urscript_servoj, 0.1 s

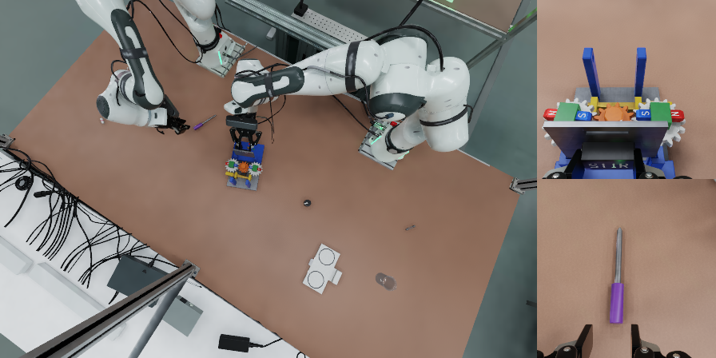R joints -14 17 27 -127 9 121 -151, 421 -379 81, -43 17 -89, 37 93 0, 36. L joints -52 40 -21 -92 62 111 -125, 389 -49 118, 65 25 -71, 35 -93 -1, 44. Camera 594 201 971, -16 -10 -98, -51 86 -1
servoj([-0.2449, 0.3036, 0.4653, -2.2098, 0.1519, 2.1042, -2.6371]) # right
rq_move(153) # right
servoj([-0.9133, 0.7017, -0.3593, -1.5986, 1.0856, 1.9413, -2.1775]) # left
rq_move(129) # left

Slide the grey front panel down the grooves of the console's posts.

rq_move(154) # right
servoj([-0.9196, 0.7135, -0.3530, -1.5962, 1.0965, 1.9469, -2.1883]) # left
rq_move(244) # left
